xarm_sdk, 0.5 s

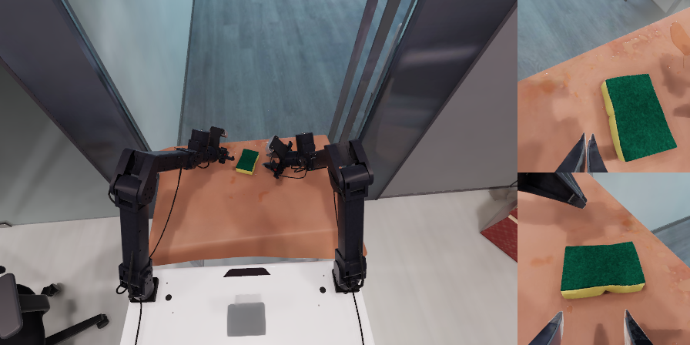R 457 -93 73, 37 79 -50, 91 -43 0, 47. L 495 67 76, 56 -48 -67, -49 -85 19, 2. Camera -176 -43 935, 56 -1 -83, -4 -100 -1
right.set_servo_cartesian([456.7, -93.4, 73.2, -179.8, -60.3, 64.7])
right.set_gripper_position(471)
left.set_servo_cartesian([495.4, 67.3, 76.1, 164.0, -45.4, -18.6])
left.set_gripper_position(15)

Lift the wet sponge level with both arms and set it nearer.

right.set_servo_cartesian([463.9, -80.4, 65.4, -178.1, -59.5, 67.6])
right.set_gripper_position(468)
left.set_servo_cartesian([506.8, 55.1, 70.3, 163.1, -44.0, -19.6])
left.set_gripper_position(18)
